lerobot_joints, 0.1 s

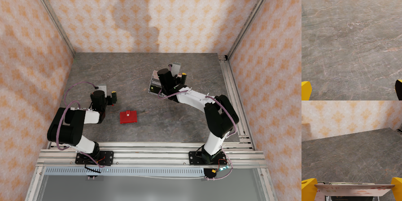R joints 37 101 66 1 51 25, 441 -135 182, 88 -31 -35, -31 -95 5, 84. L joints -4 87 22 37 -11 -5, 372 289 64, 88 9 -47, 8 -100 -3, 93. Camera -165 1 938, 49 0 -87, 1 -100 0
{"right_j1.pos": 36.6, "right_j2.pos": 101.0, "right_j3.pos": 66.4, "right_j4.pos": 0.8, "right_j5.pos": 50.8, "right_j6.pos": 24.6, "right_grip.pos": 91, "left_j1.pos": -3.9, "left_j2.pos": 86.8, "left_j3.pos": 21.6, "left_j4.pos": 37.3, "left_j5.pos": -11.3, "left_j6.pos": -5.0, "left_grip.pos": 100}

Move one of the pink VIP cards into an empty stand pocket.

{"right_j1.pos": 37.8, "right_j2.pos": 99.1, "right_j3.pos": 70.8, "right_j4.pos": -19.2, "right_j5.pos": 46.1, "right_j6.pos": 37.4, "right_grip.pos": 88, "left_j1.pos": -3.9, "left_j2.pos": 86.8, "left_j3.pos": 21.6, "left_j4.pos": 37.3, "left_j5.pos": -11.3, "left_j6.pos": -5.0, "left_grip.pos": 100}
